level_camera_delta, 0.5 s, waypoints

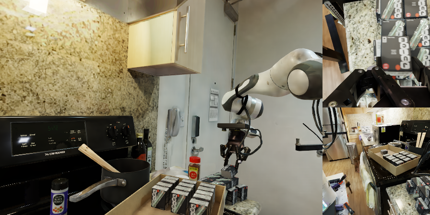R 330 248 888, -29 87 -39, -69 9 72, 48. Camera 325, 0 0 100, 100 -5 0

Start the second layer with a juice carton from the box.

R500505501502500501488
